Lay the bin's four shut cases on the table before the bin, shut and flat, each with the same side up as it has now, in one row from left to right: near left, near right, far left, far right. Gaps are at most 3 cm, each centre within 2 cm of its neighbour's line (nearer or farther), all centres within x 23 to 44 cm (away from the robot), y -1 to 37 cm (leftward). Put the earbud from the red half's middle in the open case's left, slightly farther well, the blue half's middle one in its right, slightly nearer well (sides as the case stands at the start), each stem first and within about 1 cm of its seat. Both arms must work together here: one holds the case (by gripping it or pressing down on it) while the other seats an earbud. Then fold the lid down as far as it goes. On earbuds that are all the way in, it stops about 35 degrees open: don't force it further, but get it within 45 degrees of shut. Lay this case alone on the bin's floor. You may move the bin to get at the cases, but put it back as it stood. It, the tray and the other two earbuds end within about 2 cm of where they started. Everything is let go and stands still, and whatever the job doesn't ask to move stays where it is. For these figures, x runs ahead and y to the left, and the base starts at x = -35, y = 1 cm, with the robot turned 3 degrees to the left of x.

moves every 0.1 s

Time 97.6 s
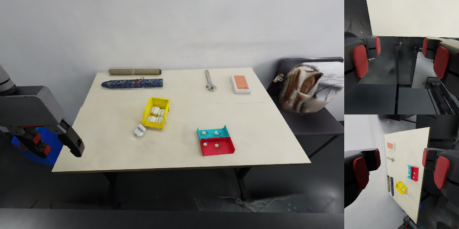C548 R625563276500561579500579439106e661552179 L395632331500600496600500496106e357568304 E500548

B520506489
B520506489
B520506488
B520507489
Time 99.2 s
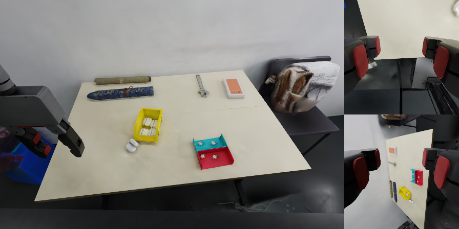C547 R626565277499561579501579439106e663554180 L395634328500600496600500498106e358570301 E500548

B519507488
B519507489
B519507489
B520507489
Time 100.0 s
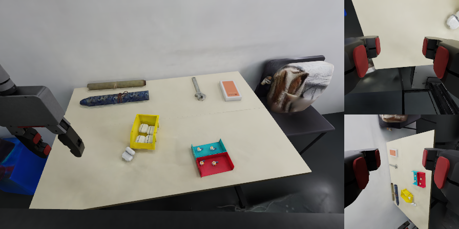C548 R624566279500561579501579439106e661555182 L393635332500600496600500497106e356571305 E500548

B519507489
B519506489
B519506489
B519506488
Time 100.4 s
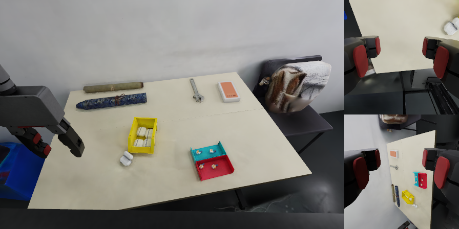C548 R620570275500561579501579439106e657559178 L390639329500600496600500497106e353575302 E500548

B520507488
B520507489
B520507489
B515506492
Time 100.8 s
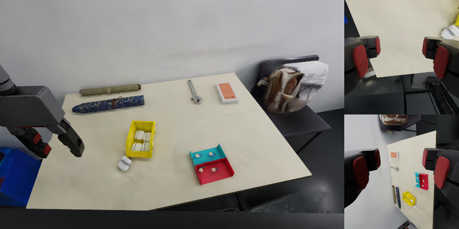C548 R624571277499561579501579439106e661560180 L393640329500600496600500498106e356576302 E500548

B510504494
B505503496
hold
hold
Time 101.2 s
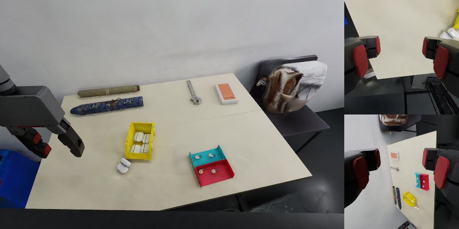C547 R628569280498561579502579439106e667557185 L397638329500600496600500499106e360573302 E500548

hold
R500500502e501500502
R500498507500500504500e504501506
R501496513500501508500e508503512
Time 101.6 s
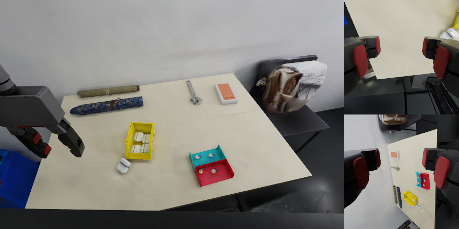C547 R628568282496561579499579439106e668558187 L397638329500600496600500499106e360573302 E500548

R502494521500501511500e512503518
R502494528499501514500e515505524
R503495535498502517500e517506530
R503498542497503519500e518508536
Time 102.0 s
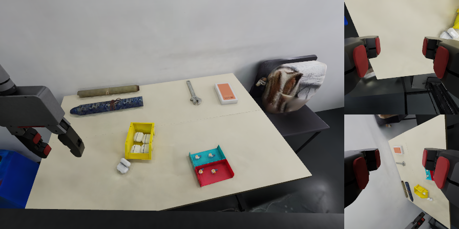C547 R629566295485561578481576438106e674560197 L397638329500600496600500499106e360573302 E500548

R501503549496504520500e518511542
R499508555494504521500e517513547
R496514560493504521500e514516551
R491523564491504520500e510519555
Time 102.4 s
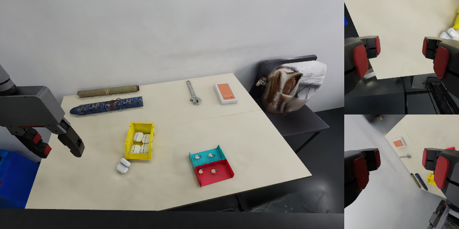C547 R629571318471561574456560434106e681565217 L397638329500600496600500499106e360573302 E500548

R484532566489504520500e504523557
R475537571489505519500e500525564
R465545568488504516500e493527563
R455550562488503514500e486528561
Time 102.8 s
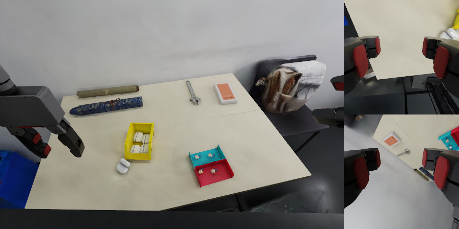C547 R617587346460563566438535429106e680575242 L397638329500600496600500499106e360573302 E500548

R444553557489502512500e479531560
R434554552490501510500e473532557
R424552543491500509500e467530554
R416548534492499508500e461530550
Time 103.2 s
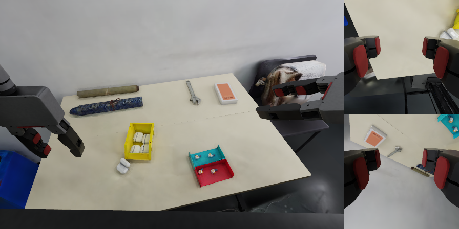C547 R589609367451565558434515427106e668588265 L397638329500600496600500499106e360573302 E500548

R409543525494497506500e457528545
R405536516496496505500e454525540
R404529507497496505500e452524533
R405521500498495505500e452521527
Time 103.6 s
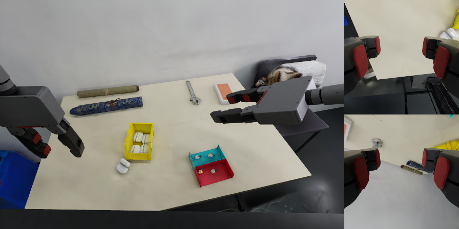C547 R550623373443565551437505423106e650598281 L397638329500600496600500499106e360573302 E500548

R409513493500495505500e454518522
R415506488501495505500e457516516
R424502484501495505500e461513512
R435498483501495505500e466510509
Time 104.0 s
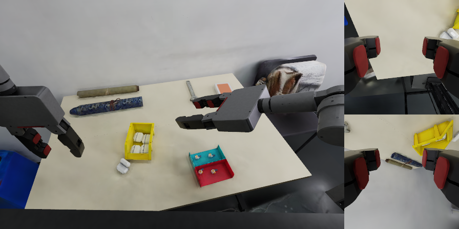C547 R516626368435560547442501418106e633604289 L397638329500600496600500499106e360573302 E500548

R448496485501496504500e472507506
R462496488501497502500e479504505
R478497493e488502503
R492499497e496501500
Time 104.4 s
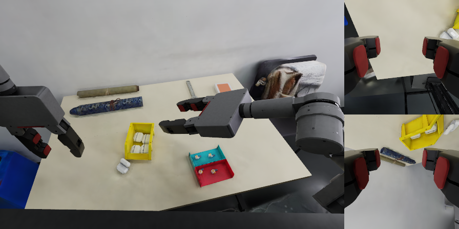C547 R502625363431558545446500416106e625606291 L397638329500600496600500499106e360573302 E500548

hold
hold
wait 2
L508502498500504500500
L515504496501507500500
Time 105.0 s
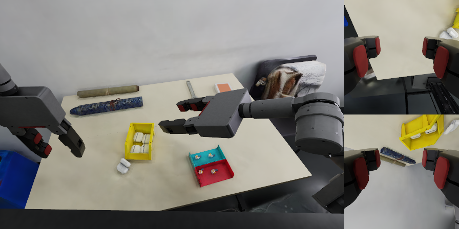C547 R502625363432558545445500416106e625606291 L398638329500600496600500496106e361573302 E500548

L530508493501514500500e503494505
L541511491501520500500e508491508
L549512489502523499500
L551513489502524499500
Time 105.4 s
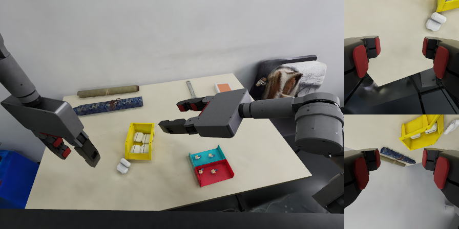C547 R502625363432558545445500416106e625606291 L416643325499600498595500468106e367573306 E500548

L549516495502521500500
L547519499502518500500e531506512
L541523509501511500500e528508508
L535525517500505500500
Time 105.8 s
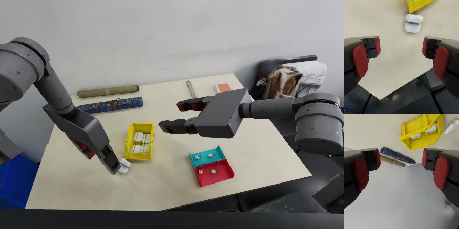C547 R502625363432558545445500416106e625606291 L434651327499600500585501448106e380577311 E500548

L524520515
L517514510
L508507505e512512499
L502502502e507510498
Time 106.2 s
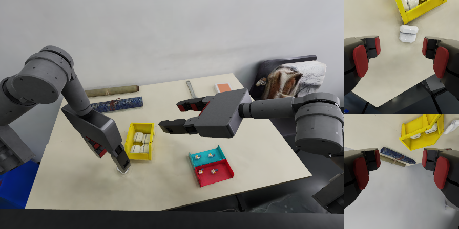C547 R502625363432558545445500416106e625606291 L440656330499600500585501447106e386580311 E500548

hold
hold
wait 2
L501507501
L502515502500501500500
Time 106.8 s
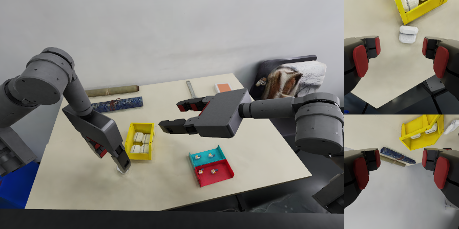C547 R502625363432558545445500416106e625606291 L440658331499600500585501447106e387583311 E500548

L504524503500503500500
L506531504500504500500e507527490
L504529502e508529489
L502524500
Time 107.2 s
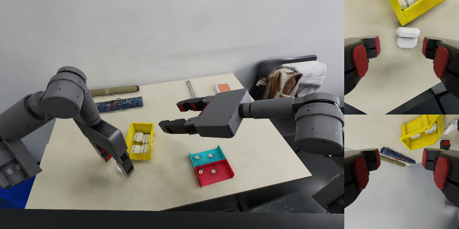C547 R502625363432558545445500416106e624606291 L442670331499600500583501443106e388591307 E500548

Re497505496 L499517501
Re496506496 L497512502
L495507503e503514493
L493503504e504514493
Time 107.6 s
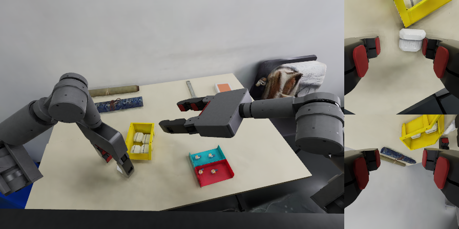C547 R502625363432558545445500416106e624607290 L440674333499600500582501443106e388595305 E500548

L491502504
L489501505500498500500
L487500504500496500500
L486500504500496500500
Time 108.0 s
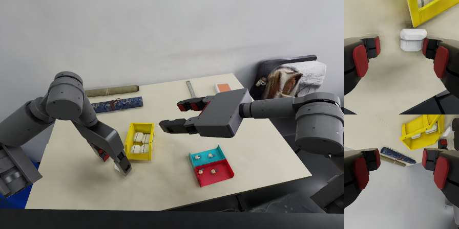C547 R502625363432558545445500416106e623607290 L436674335499600500584501446106e386596304 E500548

L489499502500497500500
Re496505496 L493498500500497500500
Re496506496 L501488497
L507479495
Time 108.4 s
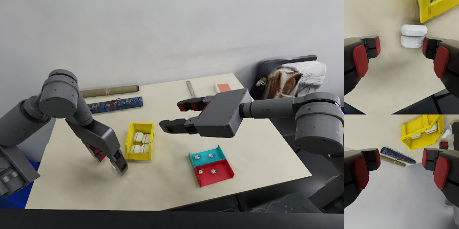C547 R502625363432558545445500416106e622608290 L433671334499600500586501449106e385595304 E500548

L509466496
L509457497500502499500
R498504502 L513465504500513499500
R495508505 L518476511499522500500e508467515
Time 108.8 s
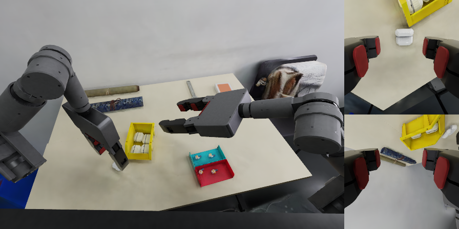C547 R502626364432558545445500417106e621609289 L438657335500600500579500439106e391586310 E500548

R490516508 L522484515499528500500e511468514
R486523511e489512491 L524487518500532499500
R483527512e487512491 L525490519499533499500
R482527513 L525490519499533499500
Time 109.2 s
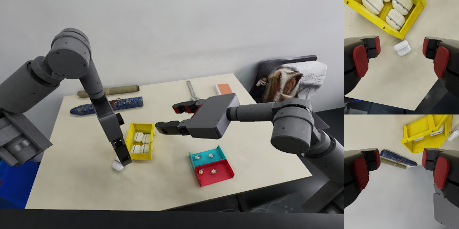C547 R496635369432558545445500417106e617612287 L448652342500600498543498410106e398575314 E500548

R483526512 L525489519499533499500e531484505
R484525512 L525489518499533500500e534484503
R487518508 L520492514500525500500
R491512505 L515493512500518499500
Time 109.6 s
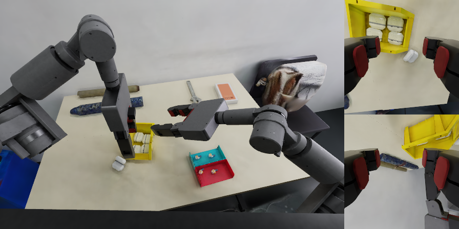C547 R491644374432558545445500417106e614613286 L458648348500600496502496400106e408568316 E500548

R496506503 L507496506500510499500
R499502501 L502498502e505501499
Le504504499
hold
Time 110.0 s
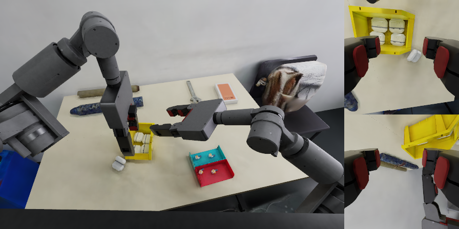C547 R490645374432557545445500417106e613614286 L458647350500600497497497400106e410567316 E500548

hold
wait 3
R497504501 L501511497499500500500
R494508503 L501521494497500500500
R492511505 L501529492496500501500
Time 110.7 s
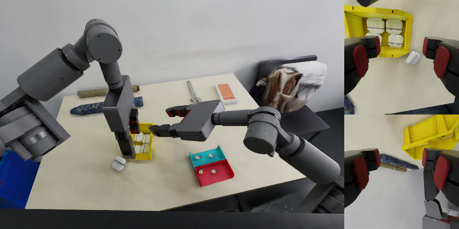C547 R488647375432558545445500417106e612614285 L459653348500600494497494400106e410570315 E500548

R490513505 L501533491496500501500
R493511503 L502532492497501500500
R497508501 L501529494497501500500
R500506500 L501521497
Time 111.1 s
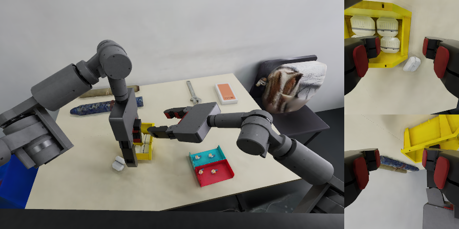C547 R486651376432557545445500417106e610615285 L459665345499599490496490401106e411576314 E500548

R501506499 L500515499e503514496
R501506499 L500511500e502513496
R501506499 L500510499
R501506499 L500509500
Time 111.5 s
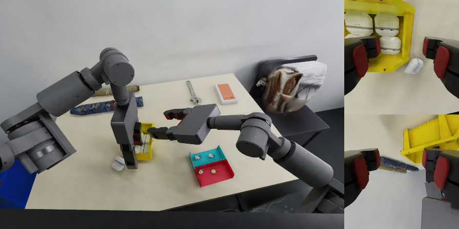C547 R486653376431557545445500417106e610616284 L459670346498599490496490401106e412579313 E500548

R501507500 L500509500
R501506500 L501507500
R501506499 L501505498
R501505499
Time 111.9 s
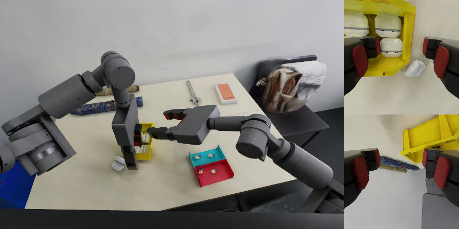C547 R486653376431556546444499417106e611616283 L459672346499599490496490401106e412581312 E500548

R501504499
R501504498
R502503499
R502503499
R501504499
R501504499
R501504499
R502504499
R501504499
R501503499
R502503499
R502504499
R501504499
R501504499 L500500499
R502504499 L500500497
R502503499 L500501495
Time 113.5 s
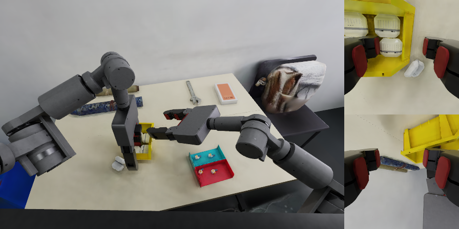C547 R486653376431556546444498417106e611616283 L459672345499599490496490401106e411581312 E500548

R501503499 L499500495
R501504499 L499500496
R502504499 L500497495
R501504499 L500493494
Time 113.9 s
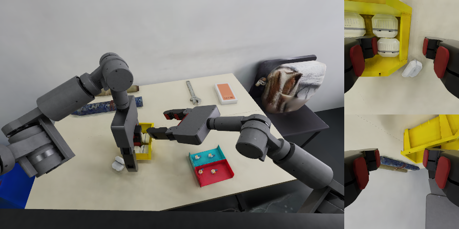C547 R486653376431556546444498417106e611616283 L459671343499600490496490401106e410582312 E500548

R501504499 L500491493
R502504499 L499490492
R502503499 L499489492
R501503499 L499489492
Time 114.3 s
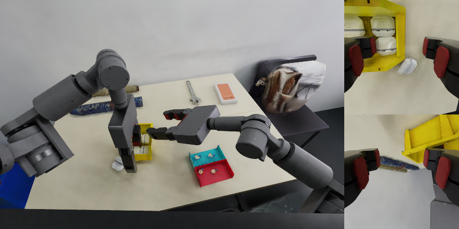C547 R485653376430556546444498417106e611616283 L459667340499600490496490401106e410582312 E500548

R501504499 L499490492
R501504499 L499491491
R502503499 L499492491
R502503499 L499493491
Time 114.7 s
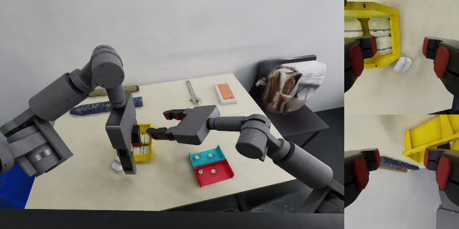C547 R485653376430556546444498417106e611616283 L459663337499600490495490401106e410582312 E500548

R502504499 L499493490
R502504499 L498494490
R501503499 L499495489
R501504499 L499495489
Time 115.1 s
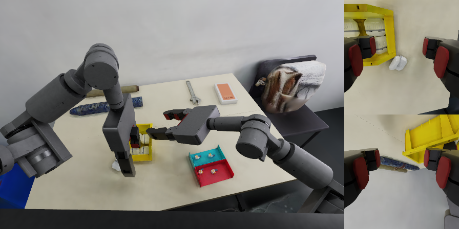C547 R485653376430556546444498417106e611616283 L459661333500600491495491401106e409583312 E500548

R502504499 L499497489
R502503499 L499498489
R501503499 L499499490e493500501
R501504499 L498500491e492498501
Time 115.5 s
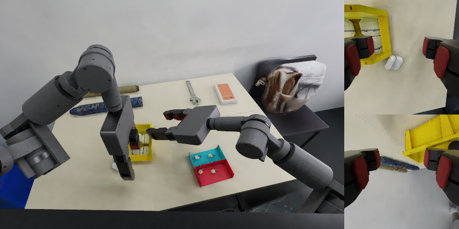C547 R485653376430556546444498417106e611616283 L459660330500600491495491401106e408584312 E500548

R502504499 L498499493
R502503499 L499499493
R502504500 L499499495
R502504499 L499498497
